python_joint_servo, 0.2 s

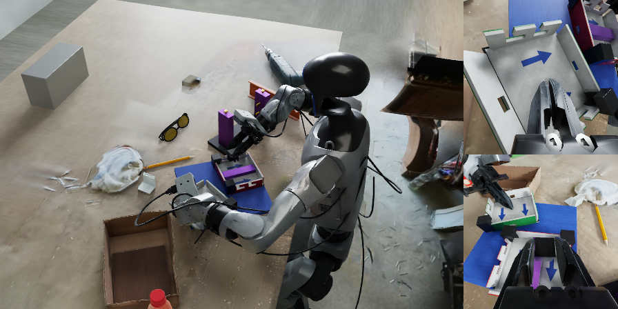R joints -33 -47 15 -38 78 60 -12, 274 -26 139, 52 68 -52, 77 -64 -7, 24. L joints -49 74 -44 5 -59 42 -55, 289 143 76, 15 -72 -67, -78 -50 37, 0. Camera -112 938 1047, 28 -70 -66, -93 -38 0
right.servo_j([-0.578, -0.819, 0.268, -0.669, 1.355, 1.054, -0.216])
right.gripper.move(0.024)
left.servo_j([-0.857, 1.287, -0.775, 0.083, -1.026, 0.725, -0.954])
left.gripper.move(0.000)

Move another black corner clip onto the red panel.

right.servo_j([-0.328, -0.911, 0.079, -0.807, 1.293, 0.996, -0.119])
right.gripper.move(0.000)
left.servo_j([-0.853, 1.280, -0.791, 0.091, -1.016, 0.746, -0.940])
